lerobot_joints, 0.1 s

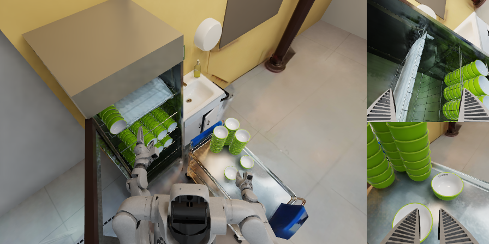R joints -101 -33 9 -119 50 -19 -20, 349 -392 151, 70 -11 -71, -24 -97 -9, 34. L joints 97 -4 2 -163 75 17 -41, 447 256 521, 95 5 -30, -25 -46 -85, 119. Camera -117 15 1568, 54 2 -84, 4 -100 0
{"right_j1.pos": -101.0, "right_j2.pos": -33.0, "right_j3.pos": 9.2, "right_j4.pos": -118.9, "right_j5.pos": 50.5, "right_j6.pos": -18.8, "right_j7.pos": -20.2, "right_grip.pos": 29, "left_j1.pos": 96.9, "left_j2.pos": -4.4, "left_j3.pos": 2.0, "left_j4.pos": -163.4, "left_j5.pos": 74.6, "left_j6.pos": 17.1, "left_j7.pos": -40.8, "left_grip.pos": 99}

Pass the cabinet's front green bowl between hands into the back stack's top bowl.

{"right_j1.pos": -101.0, "right_j2.pos": -33.0, "right_j3.pos": 9.2, "right_j4.pos": -118.9, "right_j5.pos": 50.5, "right_j6.pos": -18.8, "right_j7.pos": -20.2, "right_grip.pos": 30, "left_j1.pos": 91.4, "left_j2.pos": -4.5, "left_j3.pos": 4.3, "left_j4.pos": -163.3, "left_j5.pos": 87.5, "left_j6.pos": 17.3, "left_j7.pos": -46.1, "left_grip.pos": 99}
